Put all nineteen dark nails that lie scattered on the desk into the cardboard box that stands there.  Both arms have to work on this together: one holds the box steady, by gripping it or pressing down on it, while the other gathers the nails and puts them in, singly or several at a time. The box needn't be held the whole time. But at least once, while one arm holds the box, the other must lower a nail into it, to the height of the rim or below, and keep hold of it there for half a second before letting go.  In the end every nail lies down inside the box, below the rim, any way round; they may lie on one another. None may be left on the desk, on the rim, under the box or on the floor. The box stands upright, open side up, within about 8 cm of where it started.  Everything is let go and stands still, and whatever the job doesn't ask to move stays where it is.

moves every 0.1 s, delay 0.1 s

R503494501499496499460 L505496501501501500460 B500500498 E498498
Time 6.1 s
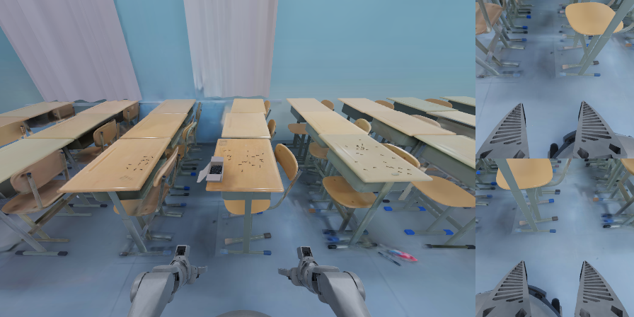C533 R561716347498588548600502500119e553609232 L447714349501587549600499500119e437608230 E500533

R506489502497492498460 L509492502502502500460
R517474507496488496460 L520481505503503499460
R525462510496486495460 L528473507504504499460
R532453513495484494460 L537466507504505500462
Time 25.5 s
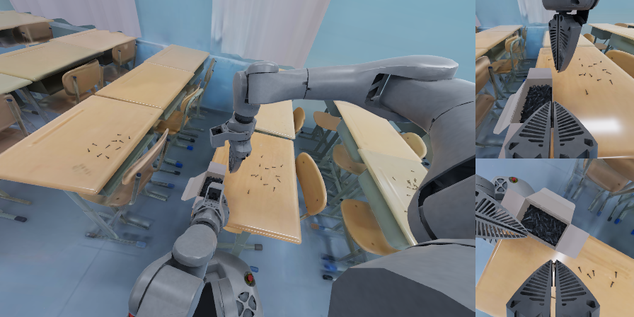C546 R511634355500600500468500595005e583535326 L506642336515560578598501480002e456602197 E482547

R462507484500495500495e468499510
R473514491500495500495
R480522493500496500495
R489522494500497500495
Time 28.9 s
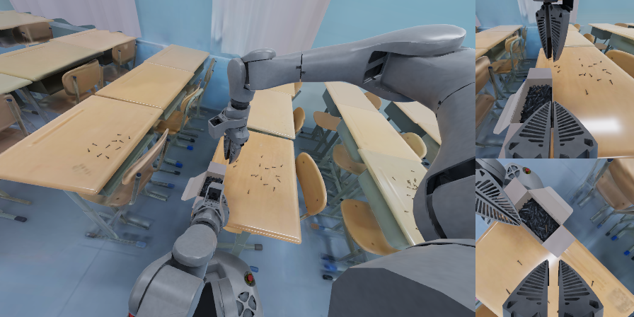C546 R515631372501600500442501582021e582526327 L506642336515560578598501480002e456602197 E482547

R520514526500494501500
R513527514499495500500e497506501
R508534507499495500500e494509502
R499526504500495500500
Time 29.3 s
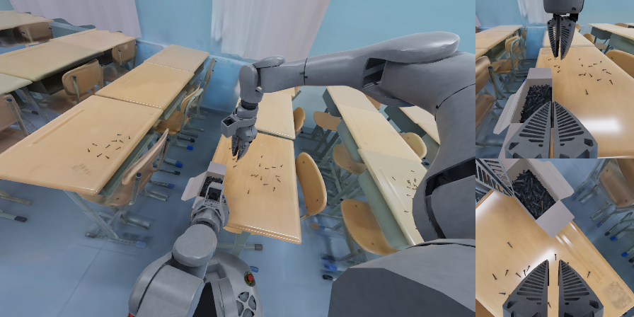C546 R521639380500600500436500577021e583528327 L506642336515560578598501480002e456602197 E482547

R500521500500496500500
R500517498
R500515499
R500509500
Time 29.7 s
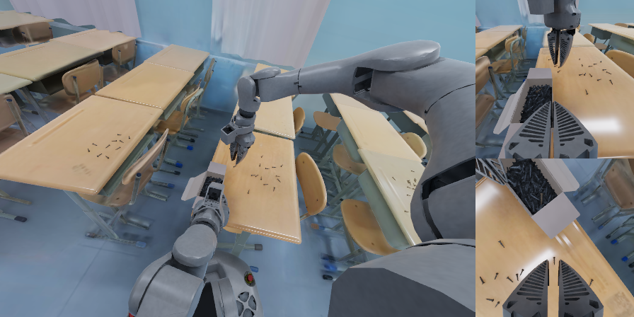C546 R521646380500600500434500575021e581531327 L506642336515560578598501480002e456602197 E482547

R500504499e498497501
Re498496501
R498497502
R498498502
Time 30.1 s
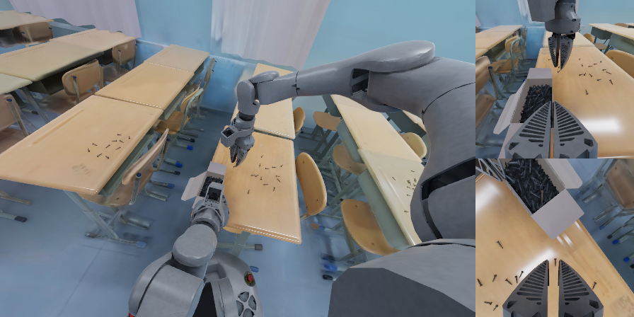C546 R521648380500600500433500575021e581531327 L506642336515560578598501480002e456602197 E482547

R499499501
hold
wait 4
R499505500
R499510501
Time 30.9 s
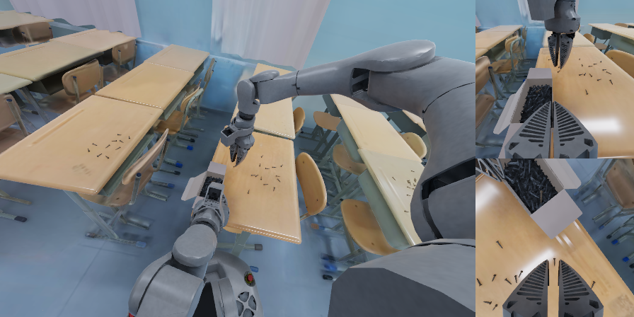C546 R521647380500600500434500575021e580531327 L506642336515560578598501480002e456602197 E482547

R500510500
R500510499
R500511499
R501508499
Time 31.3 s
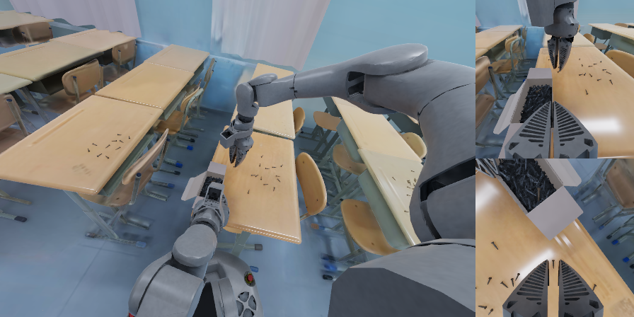C546 R521651380500600500434500575021e580533327 L506642336515560578598501480002e456602197 E482547

R501506500
R501507501
R501507500
R501505500e498497501
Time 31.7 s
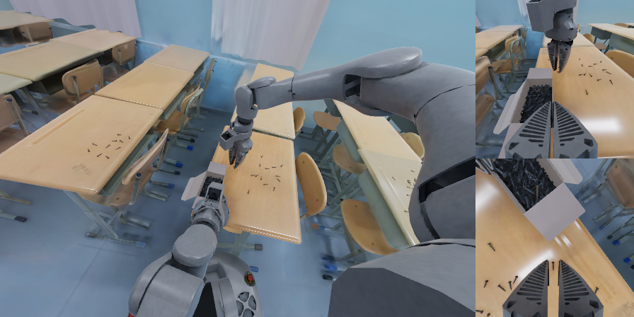C546 R520653380500600500434500575021e579534328 L506642336515560578598501480002e456602197 E482547

R501503500e498496501
hold
R501501501500500500496
R502501500
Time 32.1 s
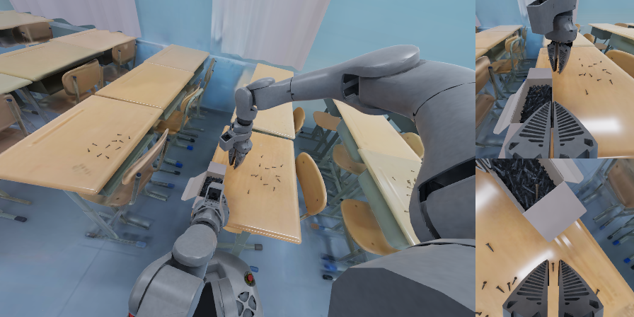C546 R520653380500600500433500575020e578533328 L506642336515560578598501480002e456602197 E482547

R502501500
R501501499
R501501500
hold
R501501500500500500483
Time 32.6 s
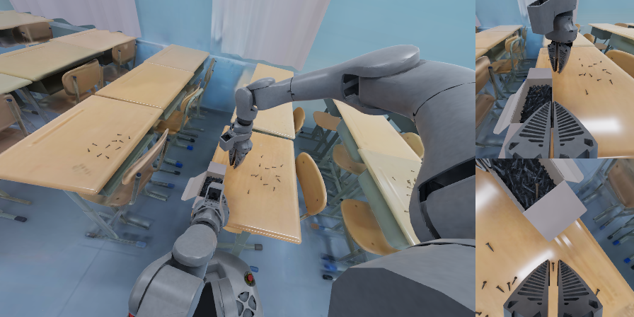C546 R521654380500600500434500575017e578533328 L506642336515560578598501480002e456602197 E482547

R500501499500500500483
hold
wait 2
R500499499
R501498500
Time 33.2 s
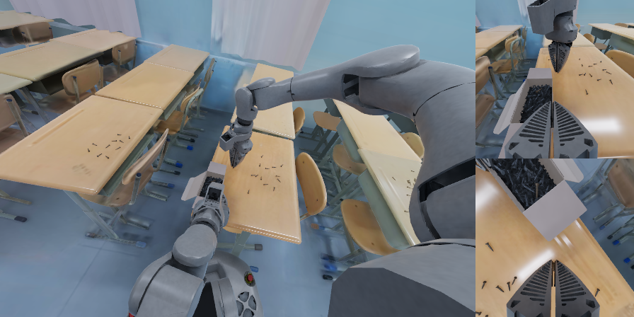C546 R520654380500600500433500575004e579533328 L506642336515560578598501480002e456602197 E482547

R501492500
R501486501
R501490502
R501490502
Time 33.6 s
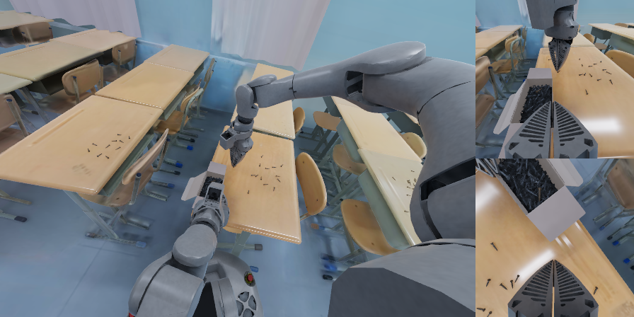C546 R521650380500600500433500574000e579531328 L506642336515560578598501480002e456602197 E482547

R500487500
R500500500
R500500500
hold
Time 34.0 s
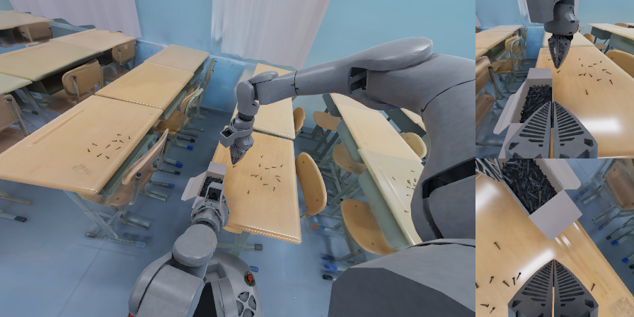C546 R520649380499600500433500575000e580530328 L506642336515560578598501480002e456602197 E482547

R501498500
R501499501
R501499501
R502496503500500500522
R504492505500500500522
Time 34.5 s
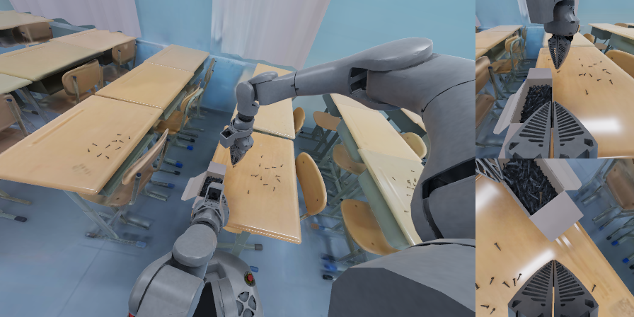C546 R521648379500600500433500575005e580530328 L506642336515560578598501480002e456602197 E482547

R502494504500500500517
R500497502
hold
hold
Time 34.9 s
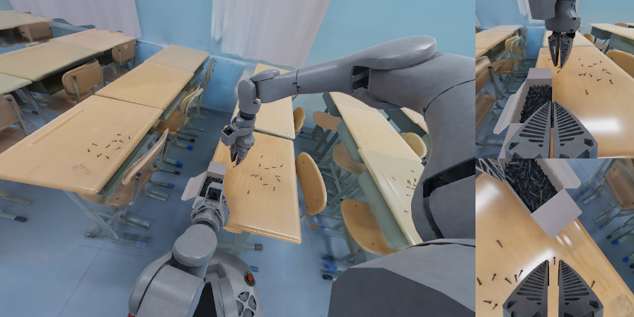C546 R522647380500600500433500575021e580530327 L506642336515560578598501480002e456602197 E482547

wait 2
R499505501
R498510500
R498511499
R499510499
R499511500
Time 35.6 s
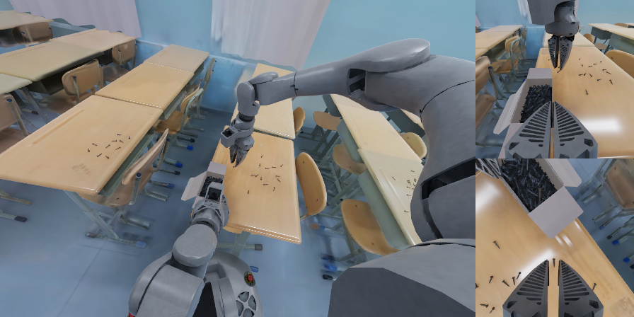C546 R521650380500600499434500575021e579531328 L506642336515560578598501480002e456602197 E482547

R499508500
R499507500
R500507500
R500507500
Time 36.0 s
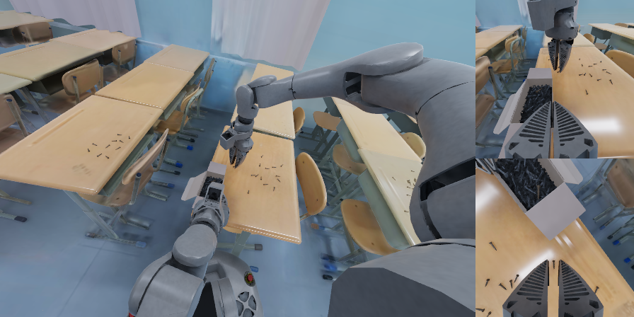C546 R521653380500600499434500575021e579532328 L506642336515560578598501480002e456602197 E482547

R500505500
R500504500
R500503500
R500502500
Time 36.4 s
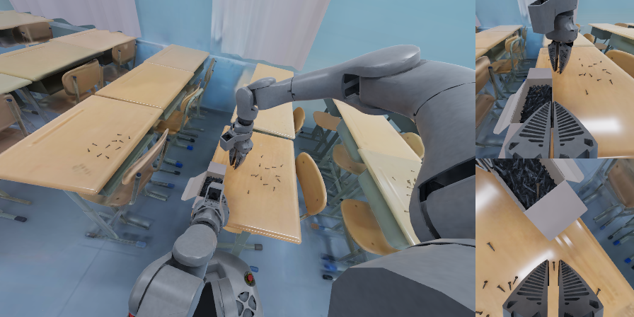C546 R521654380500600499434500575021e579533328 L506642336515560578598501480002e456602197 E482547

Re497496501
R500501501501500500494e497496501
R500500500500500500494 B500500500
R500500500
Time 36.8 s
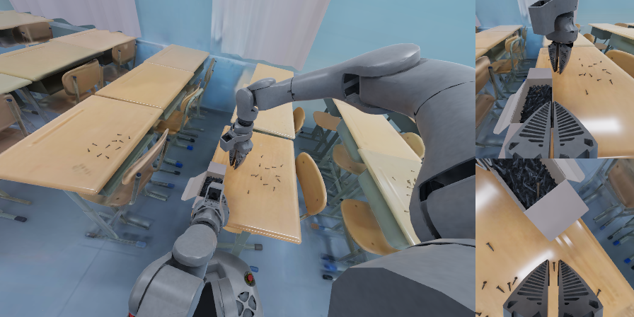C546 R521654380500600500433500575015e578532328 L506642336515560578598501480002e456602197 E482547

hold
hold
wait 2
R500501499500500500507
R500501499500500500507
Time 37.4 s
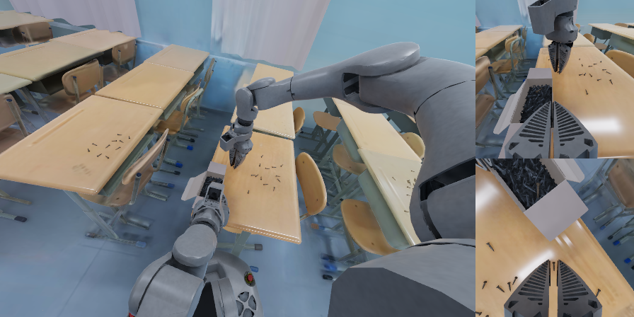C546 R521654380500600500433500575017e578532328 L506642336515560578598501480002e456602197 E482547

R499501500500500500505
hold
hold
hold
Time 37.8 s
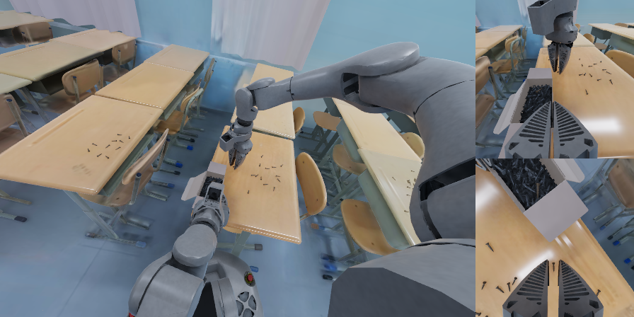C546 R521654380500600500433500574021e578532328 L506642336515560578598501480002e456602197 E482547

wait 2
R500500500500500500479
R500500500500500500479
R500500500500500500494
R501500500500500500495
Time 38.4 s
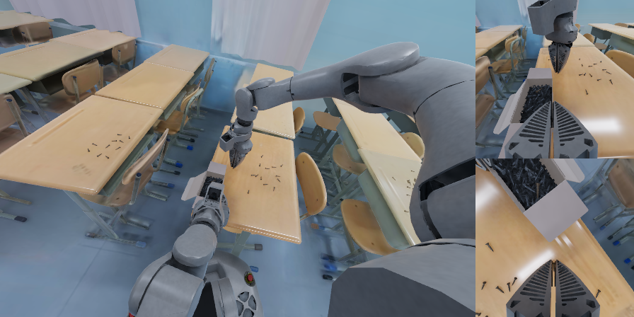C546 R521654380500600500433500574005e578532328 L506642336515560578598501480002e456602197 E482547

R501500500500500500495
R500500500500500500495
R500499500
R500497500
R500492500
R501487500
R501484501
R501483501
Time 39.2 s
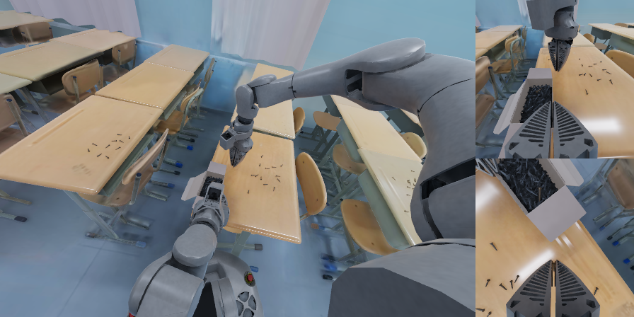C546 R521650380500600500433500574005e579530328 L506642336515560578598501480002e456602197 E482548

R500489501
R500495501
hold
hold
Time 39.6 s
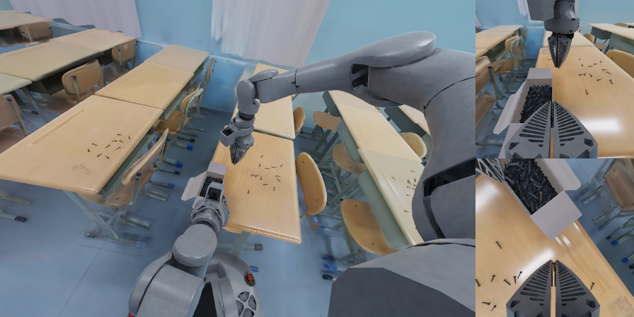C546 R521647380500600500433500574005e580528328 L506642336515560578598501480002e456602197 E482548

hold
R500494500500498500495
R500490500499496500495
R500479501499493501495
R500470502499491501495
R496467498499490502495
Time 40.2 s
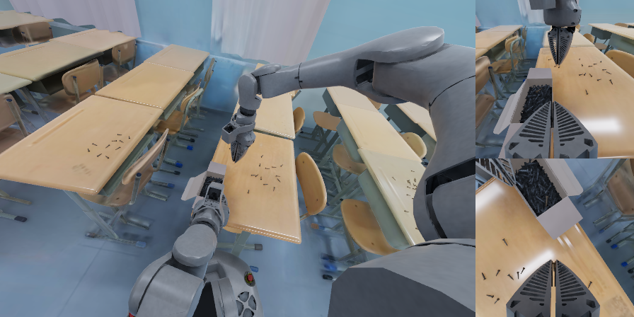C546 R521640379499600497427501569005e581525327 L506642336515560578598501480002e456602197 E482548

R492469495498489502495
R487477488498488502495
R484484483498487502495e496483501
R479491474498486502495e494484501
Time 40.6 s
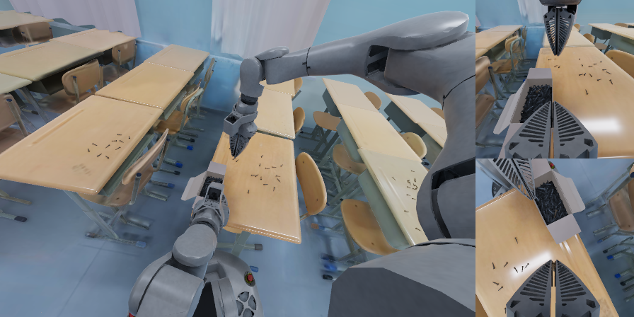C546 R518632374497600493418502557005e581520327 L506642336515560578598501480002e456602197 E482548

R473493470499486502495
R469498462498486502495
R467499458497486502495
R470500463497486502495
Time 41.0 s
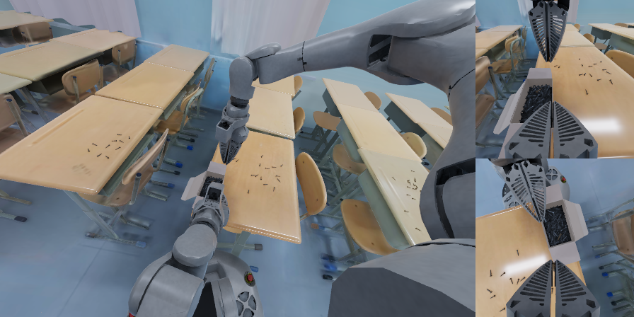C546 R506630360496599490409501541005e578517328 L506642336515560578598501480002e456602197 E482548

R475502468498486502495
R480511475498487502495e484499504
R484517479498488501495e483503505
R490523487498489501495
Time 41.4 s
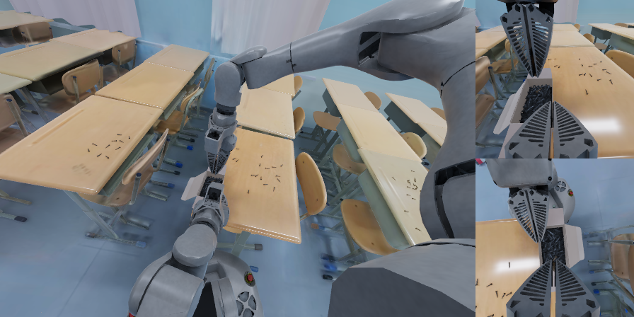C546 R498634349496599486403500525005e574517329 L506642336515560578598501480002e456602197 E482548

R494529491498490501495
R497525494498492501514
R498518496498493501509
R499509498498495501508
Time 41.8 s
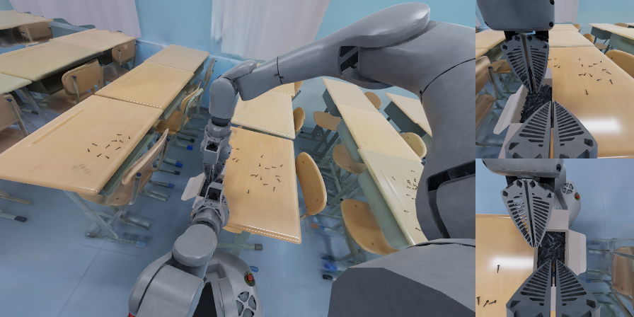C546 R497642348497599484401499514013e570522330 L506642336515560578598501480002e456602197 E482548

R499504498
R498501499
hold
hold
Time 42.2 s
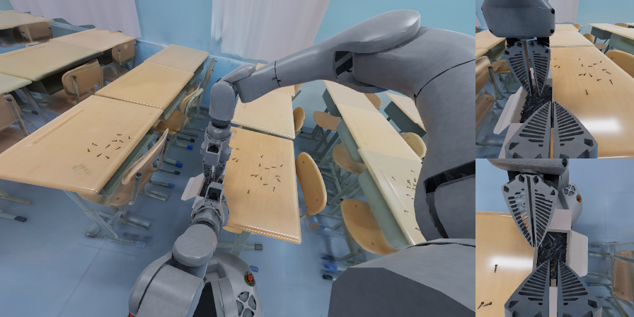C546 R497643347496598483401499512013e569523331 L506642336515560578598501480002e456602197 E482548

hold
hold
R500493501502501499500
R500486501503502499500
R510478502504503499500
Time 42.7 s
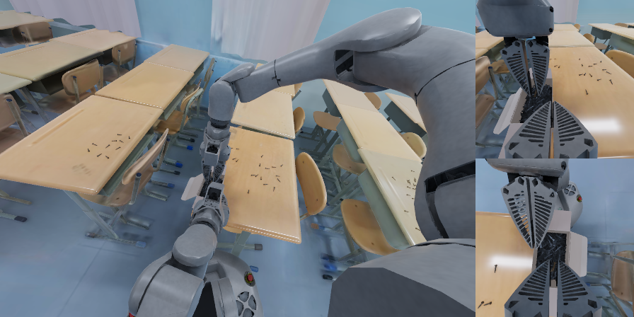C546 R496641347497599484401499512013e571521330 L506642336515560578598501480002e456602197 E482548

R521474502504503499500
R537481503505504499508
R547490504506504499508
R554502503505505499505
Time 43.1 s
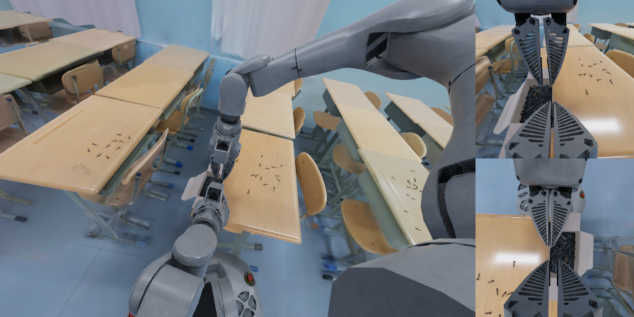C546 R510635346499600490401500515019e582514326 L506642336515560578598501480002e456602197 E482548

R557510503505505500500
R552517502505505500500
R544520501505504500500
R530516501504504500500
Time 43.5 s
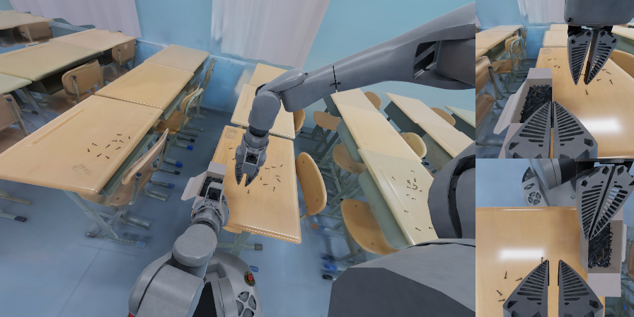C546 R532642347500600497402501520020e597514318 L506642336515560578598501480002e456602197 E482548

R518510501503503500500e518510488
R508509502e509510494
R503512498
R500508499
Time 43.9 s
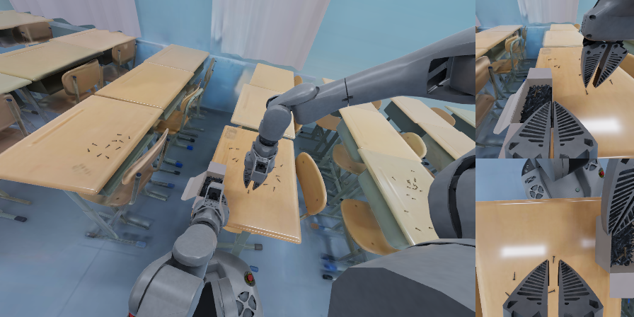C546 R536646347500600500402500522020e602516315 L506642336515560578598501480002e456602197 E482548

R500503501
hold
hold
R500506501
R500511500
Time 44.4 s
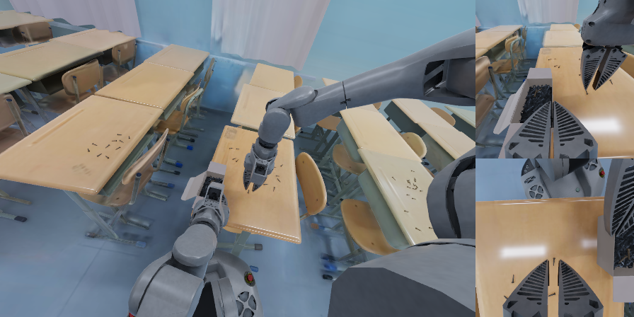C546 R536648347500600500403500522020e601518315 L506642336515560578598501480002e456602197 E482548

R501510499
R501509499
R500509500
R500507500
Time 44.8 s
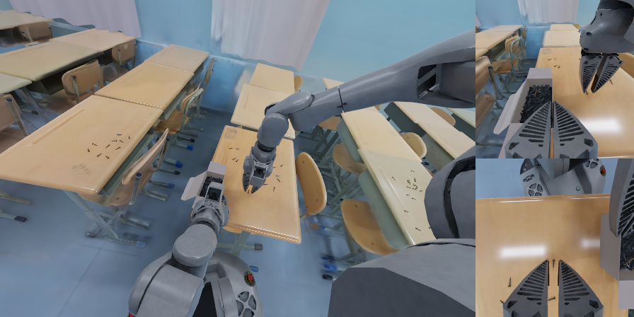C546 R536651347500600500403500523020e601519316 L506642336515560578598501480002e456602197 E482548

R500505500
R500505500
R500505500
R501504500
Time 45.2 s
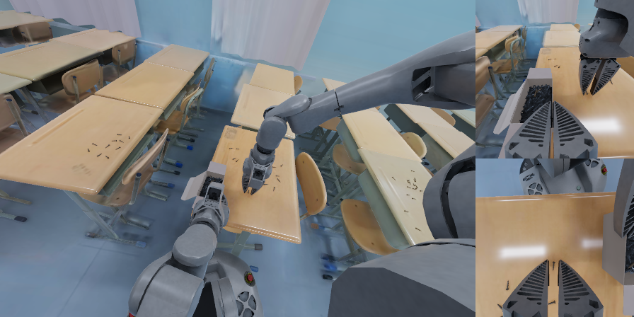C546 R536653347500600500403500522020e600520316 L506642336515560578598501480002e456602197 E482548

R500502501
hold
hold
hold
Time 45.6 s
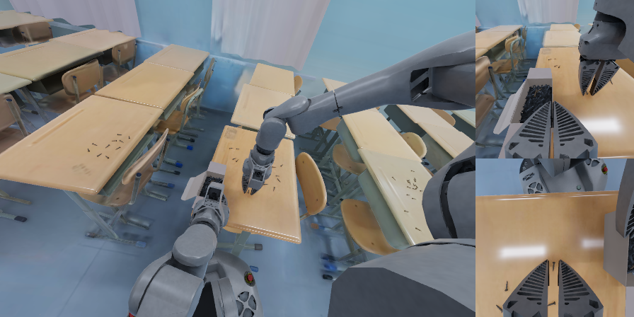C546 R536654347500600500403500522020e600520317 L506642336515560578598501480002e456602197 E482548

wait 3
R500500500500501501480
R500500500500501501480
R501500499500500500494
R501500499500500500495
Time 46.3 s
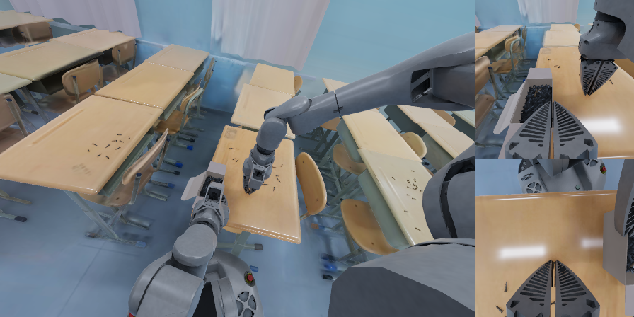C546 R536654347500600500403500523005e600520316 L506642336515560578598501480002e456602197 E482548

R501500500500500500495
hold
R501499500
R501497500
R500492500
R500487499
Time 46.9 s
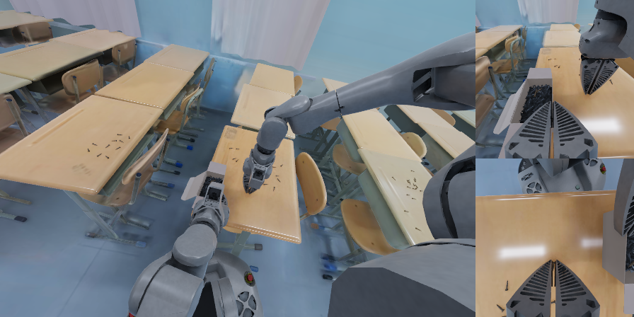C546 R536652347500600501403500523005e601520316 L506642336515560578598501480002e456602197 E482548

R500491498
R499491498
R500488498
R499490498
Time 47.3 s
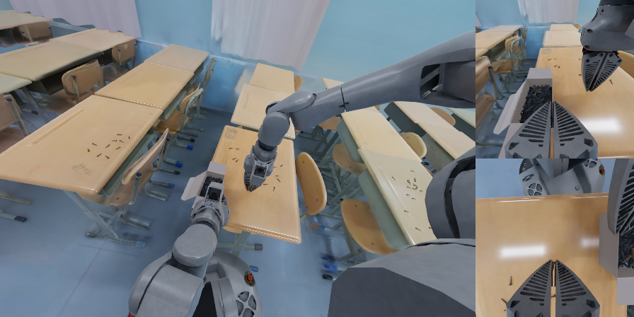C546 R536648347500600501403500523005e602518315 L506642336515560578598501480002e456602197 E482548

R499495499
R500499498
R500500498
R500500498
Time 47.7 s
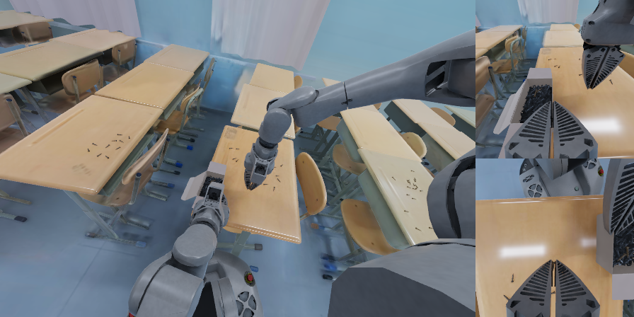C546 R536647347500600501403499523005e602517315 L506642336515560578598501480002e456602197 E482548

R500500498
hold
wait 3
R500494500500501500495
R500489500500503500495
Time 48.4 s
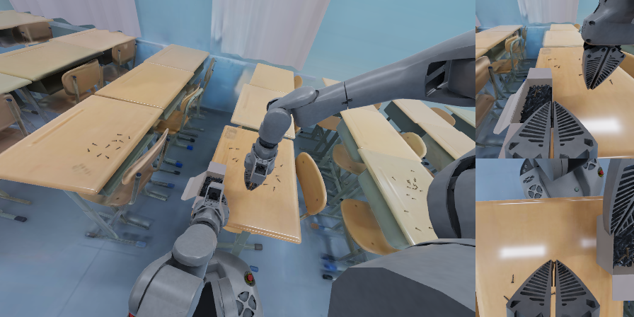C546 R536646347500600500403500524005e603517314 L506642336515560578598501480002e456602197 E482548

R499477501500504500495
R499468504500504500495
R493467512501504500495
R489471518501505501495
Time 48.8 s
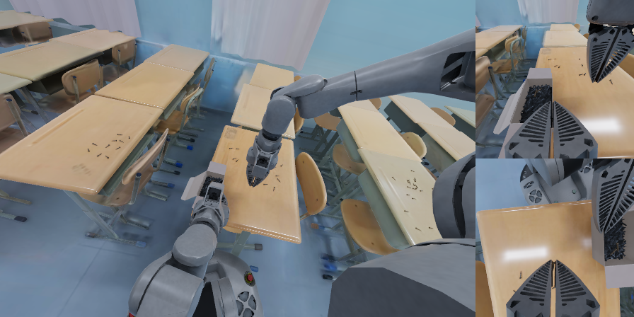C546 R536636347500600499404500529005e603514313 L506642336515560578598501480002e456602197 E482548

R486482527501506500495
R483491533501506500495
R480499534501505499495
R478502534500506499495
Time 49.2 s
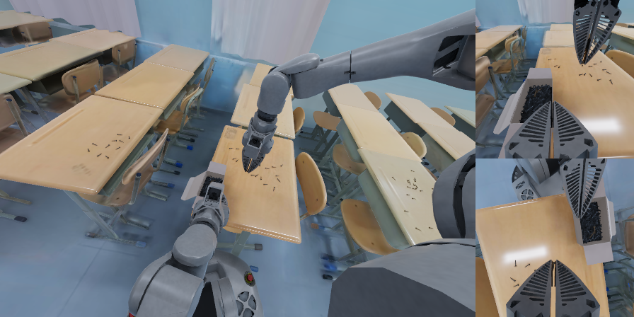C546 R529630360499600501407499537005e597512318 L506642336515560578598501480002e456602197 E482548

R474503523500506499495
R472504512500506499495
R470503495500506500495
R470503482500506500495
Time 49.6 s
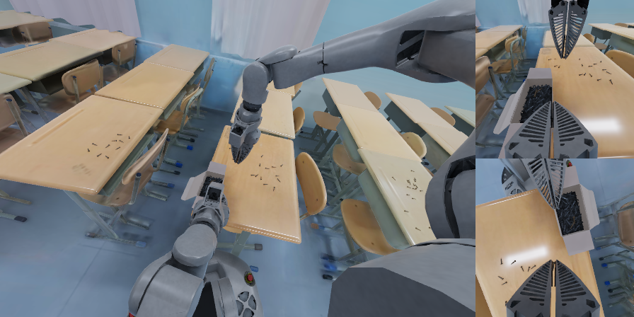C546 R518630365500600500411500546005e586513324 L506642336515560578598501480002e456602197 E482548

R467503472500506500495
R466502469500506500495
R471508473500505499495
R477514478500505499495
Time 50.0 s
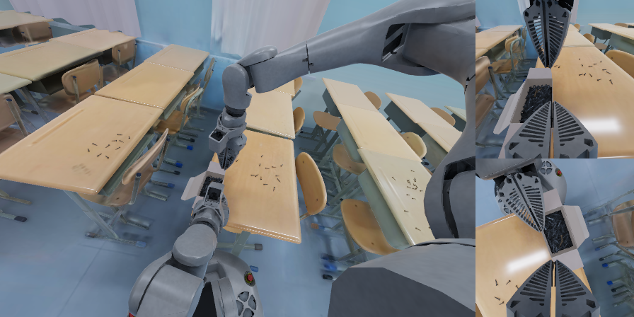C546 R506631354500600500416500554005e580513327 L506642336515560578598501480002e456602197 E482548

R485524484500504500495
R490531489500504500495
R495527494500504500514
R497520497500503500509
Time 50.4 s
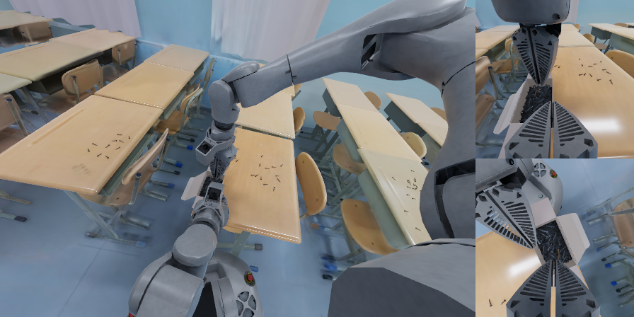C546 R501641350500600500419500558006e575516329 L506642336515560578598501480002e456602197 E482548

R499510500500502500508
R499504500
hold
hold
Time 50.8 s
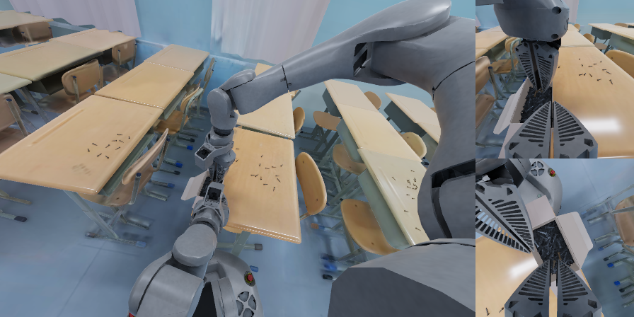C546 R501643350500600500420500560013e574519329 L506642336515560578598501480002e456602197 E482548

hold
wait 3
R500494500500504500500
R500489500500509500500
R506481504500514500500
